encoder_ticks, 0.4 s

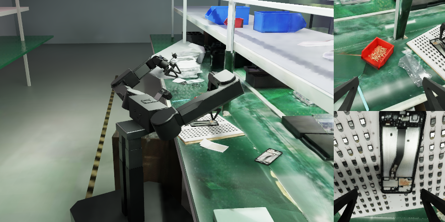R joints -115 11 99 -84 -34 88 6, 505 -12 76, -4 3 -100, 33 94 2, 99. L joints 72 -81 -37 92 108 -27 -73, 517 398 228, 62 -56 -55, -67 -74 0, 99. Torso joints 239. Base. Camera -597 -1526 776, 44 83 -34, 88 -47 0
737,2170,3176,1091,1662,3046,2120,99,2863,1131,1625,3093,3279,1745,1217,99,239,0,0,2048

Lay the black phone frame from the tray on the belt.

639,2122,3294,1076,1601,2947,2073,100,2863,1131,1625,3093,3279,1745,1217,99,239,0,0,2048
